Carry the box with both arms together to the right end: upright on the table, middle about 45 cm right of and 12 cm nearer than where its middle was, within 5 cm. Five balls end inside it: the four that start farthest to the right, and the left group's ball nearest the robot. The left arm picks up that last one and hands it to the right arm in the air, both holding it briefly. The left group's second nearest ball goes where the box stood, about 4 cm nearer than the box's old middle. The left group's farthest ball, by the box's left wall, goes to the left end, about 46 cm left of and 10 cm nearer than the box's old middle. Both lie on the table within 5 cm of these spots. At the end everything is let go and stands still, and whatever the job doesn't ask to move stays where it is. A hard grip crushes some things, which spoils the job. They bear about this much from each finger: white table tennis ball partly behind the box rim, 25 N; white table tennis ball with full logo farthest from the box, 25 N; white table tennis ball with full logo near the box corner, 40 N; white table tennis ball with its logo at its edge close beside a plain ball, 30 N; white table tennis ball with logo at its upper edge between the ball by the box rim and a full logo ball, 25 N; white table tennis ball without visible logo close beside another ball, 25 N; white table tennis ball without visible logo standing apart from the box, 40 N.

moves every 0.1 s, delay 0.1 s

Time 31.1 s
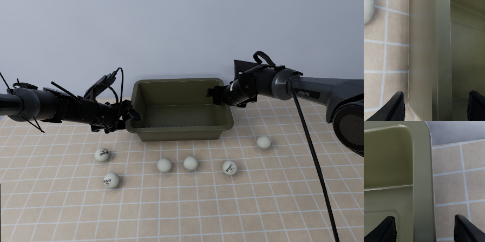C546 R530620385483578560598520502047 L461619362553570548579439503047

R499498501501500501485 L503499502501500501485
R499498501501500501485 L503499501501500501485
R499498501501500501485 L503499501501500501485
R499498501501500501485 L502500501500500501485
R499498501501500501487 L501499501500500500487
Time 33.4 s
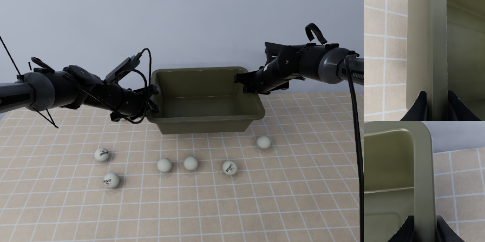C546 R551606380483579559598520502015 L483604356552571547579439504013

R542493489 L543492487
R542493489 L543492488
R542492489502500500490 L543492488
R543492489 L543493488503501500490
R543494489 L544494488
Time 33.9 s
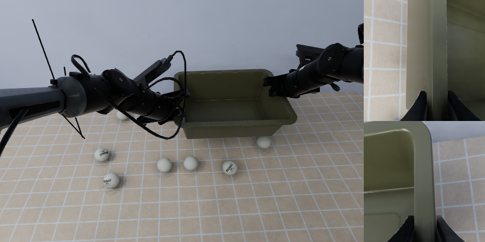C546 R568605375482579559598520502015 L500603352552571548579439504013

R544496488 L545496488
R545497488 L545496488
R545497488 L545496488501502500490
R544496488 L545496487
R544495487 L545496487
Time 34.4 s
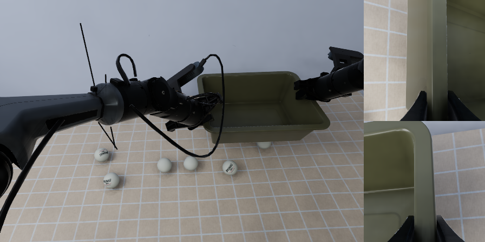C546 R585605370482579559598520502015 L518603347552571548579439504013

R544495487 L545495486
R544495487501500500490 L544495486
R543495487 L544496486
R543495487 L544496486502501500490
R543495488 L543496487
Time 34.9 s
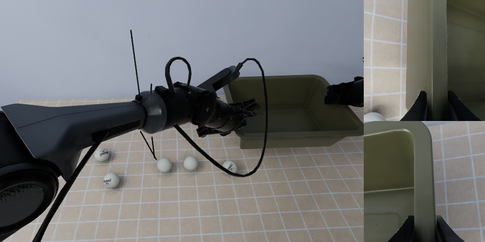C546 R604605365482579559598520502015 L536603342552571548579439504013

R542496489 L543497487
R542499488 L542498488
R542500488 L542499488
R542502488 L541502488
R541505489 L541504488501501501490
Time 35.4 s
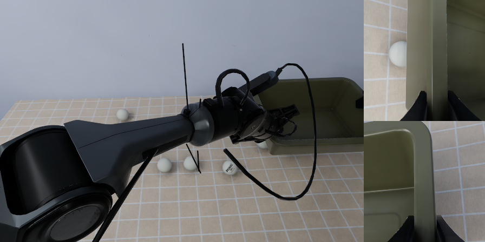C546 R620605361483578560598520502015 L552603338552571548579439504013

R540507489 L540506488
R536513490501500501490 L536513489
R530517491 L531516490
R524517493 L525517492
R518513496 L518513494
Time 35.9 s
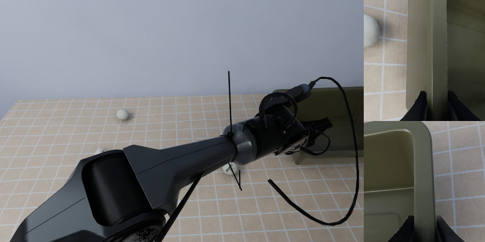C546 R636612356483579559598520502015 L569610333552571548579439504013

R511511499 L512512496
R506510500 L507511498
R504509501 L504510499
R503508501 L504509499
R503505500 L503507499
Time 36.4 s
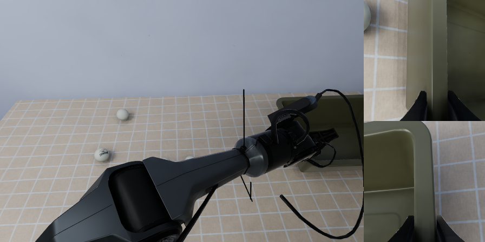C546 R639617356482578559598520503015 L572615332551571548579439505013

R502505499 L503506499
R502505499 L502507499
R501507499 L502508499
R501507500 L501509499
R500505499501500501537 L501506499501502500538
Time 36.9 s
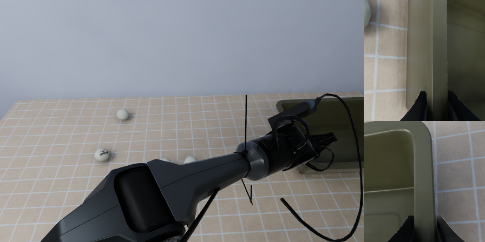C546 R640619356482578560598520503015 L572617332551571548579439504013

R500503499500500501537 L500504498501501500538
R499501499500500501527 L500502499501501500528
R499502499500500502507 L500502499501501501508
R499502499
R498501499
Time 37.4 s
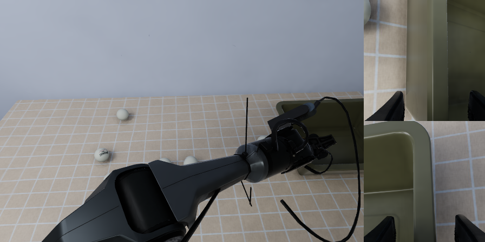C546 R640620356483578560598519503050 L572618332552571548579439504049

R498501499
R499501499
hold
R500502498
R499501499
hold
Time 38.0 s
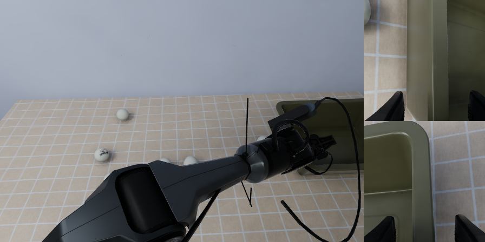C546 R641620356483578561598520502050 L572619332552571548580440503049

hold
hold
hold
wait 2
R501493494499497498500 L495489500500500501500
R502485489498493496500 L491479500499501503500
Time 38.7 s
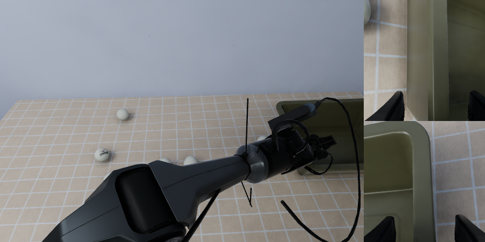C546 R640620356482578560598521502050 L572618332552571548580440502049

R502475484497490493500 L477476500499501504500
R502466482497487491500 L465476501498500505500
R502462481496487490500 L457479503498499505500
R501471486497491492500 L468487507499499504500
R493476488497491493500 L467492506499499504500
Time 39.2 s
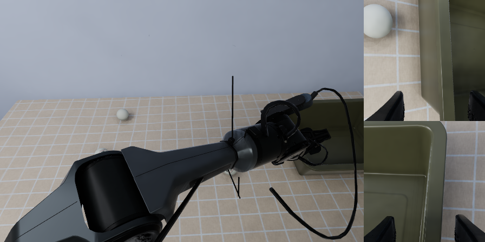C546 R640611350479581554598514516050 L563611331548574547584446500049

R485478489497490492500 L462496505498499504500
R478475489497488491500 L455496503498500505500
R481480491497490493500 L465494505498499503500
R474487495496489493500 L465494506499499503500
R469494498496488492500 L462496505499499503500
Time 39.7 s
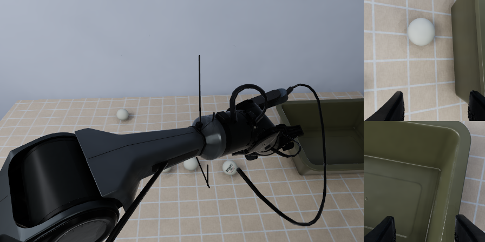C546 R634603345479585548595507529050 L547609331542579545588452500049

R463495500496487491500 L456498504499500504500
R471495500497490493500 L465498504499500503500
R472496501497490492500 L465497504499500503500
R470497502497489492500 L462498504499499503500
R467498502497488491500 L456499503498499504500
